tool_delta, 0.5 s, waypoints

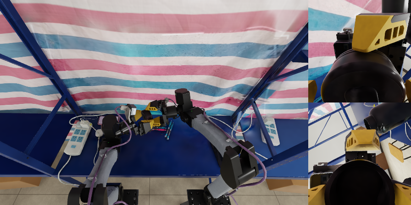R -6 589 389, -97 22 -5, 22 90 -38, 68. L -20 595 382, 86 1 51, 46 -43 -77, 93. Camera 876, 2 78 62, 100 -3 0

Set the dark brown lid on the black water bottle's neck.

R501501500500501501489 L500500500500500500463
